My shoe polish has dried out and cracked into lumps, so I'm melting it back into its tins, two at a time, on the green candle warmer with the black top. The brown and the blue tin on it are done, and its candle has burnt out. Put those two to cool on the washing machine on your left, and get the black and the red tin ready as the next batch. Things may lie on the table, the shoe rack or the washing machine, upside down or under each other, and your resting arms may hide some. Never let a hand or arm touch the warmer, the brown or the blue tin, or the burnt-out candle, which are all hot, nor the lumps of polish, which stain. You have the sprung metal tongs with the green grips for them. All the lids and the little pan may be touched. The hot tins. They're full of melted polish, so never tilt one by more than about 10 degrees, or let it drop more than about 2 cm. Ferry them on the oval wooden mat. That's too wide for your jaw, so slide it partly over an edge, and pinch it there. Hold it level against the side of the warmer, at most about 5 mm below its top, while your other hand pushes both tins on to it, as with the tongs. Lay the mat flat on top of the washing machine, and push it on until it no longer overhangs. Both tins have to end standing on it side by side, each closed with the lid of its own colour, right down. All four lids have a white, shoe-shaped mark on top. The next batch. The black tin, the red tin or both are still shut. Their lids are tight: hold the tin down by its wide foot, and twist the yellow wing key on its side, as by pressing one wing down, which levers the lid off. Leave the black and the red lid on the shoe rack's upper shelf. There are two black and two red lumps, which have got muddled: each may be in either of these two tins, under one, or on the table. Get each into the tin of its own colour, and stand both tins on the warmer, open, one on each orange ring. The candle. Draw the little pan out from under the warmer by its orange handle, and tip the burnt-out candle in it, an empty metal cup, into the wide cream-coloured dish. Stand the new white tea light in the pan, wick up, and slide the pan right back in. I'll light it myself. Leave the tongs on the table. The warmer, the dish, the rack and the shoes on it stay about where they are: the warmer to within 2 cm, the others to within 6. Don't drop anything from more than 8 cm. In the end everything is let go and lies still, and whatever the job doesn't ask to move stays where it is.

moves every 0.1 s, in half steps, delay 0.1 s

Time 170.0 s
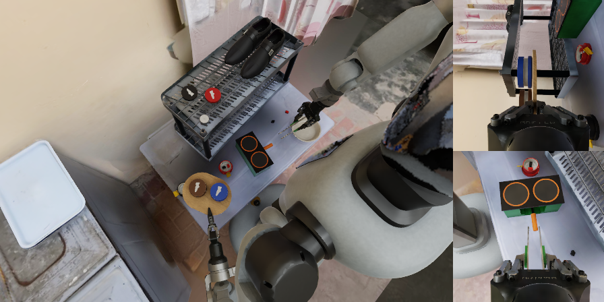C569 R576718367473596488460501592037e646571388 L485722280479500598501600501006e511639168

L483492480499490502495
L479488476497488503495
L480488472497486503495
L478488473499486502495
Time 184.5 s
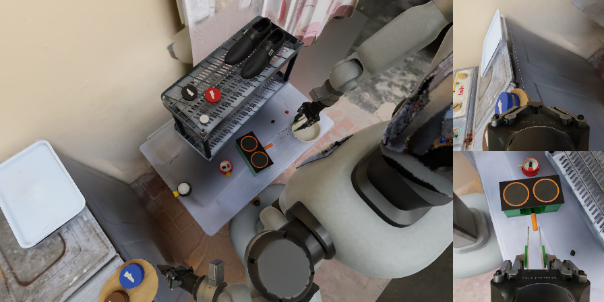C569 R576718367473596488460501592037e646571388 L446700232416549525554582521000e546599160

L483500483
L485502481e519506506
L482504479e523508507
L483502477
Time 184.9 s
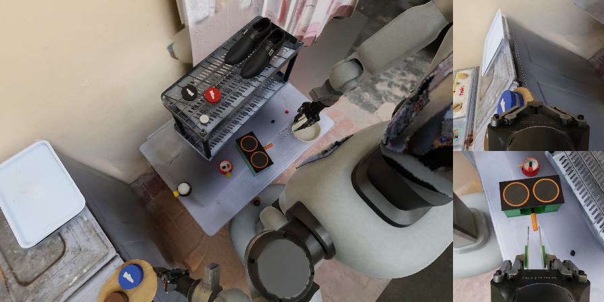C569 R576718367473596488460501592037e646571388 L442700229416548526554582521000e547599161

L483504477
L481504476
L483504477e513508503
L484504478e517510505
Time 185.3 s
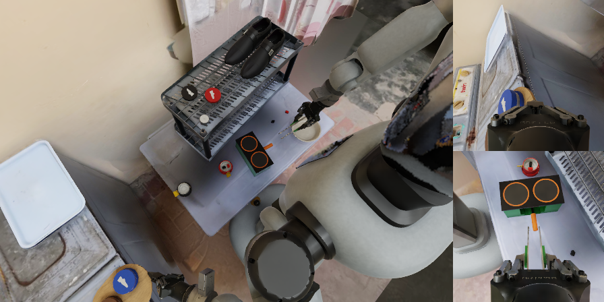C569 R576718367473596488460501592037e646571388 L439700226416548526554582520000e548599161

L480502474
L483502477
L483504477
L480504477e509508502
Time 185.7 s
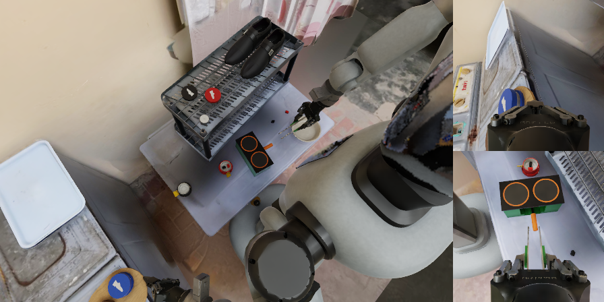C569 R576718367473596488460501592037e646571388 L436700223416548526554582521000e550600161

L483504477e513510503
L484502476
L480502474
L483502477
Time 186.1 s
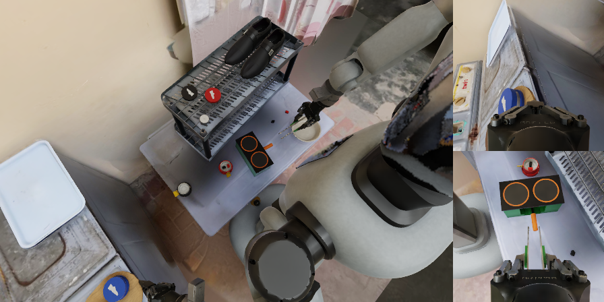C569 R576718367473596488460501592037e646571388 L432700219416548526554582521000e551601162

L485502481
L483504480e509512502
L495498490497500500514e516510506
L510492501499498502507
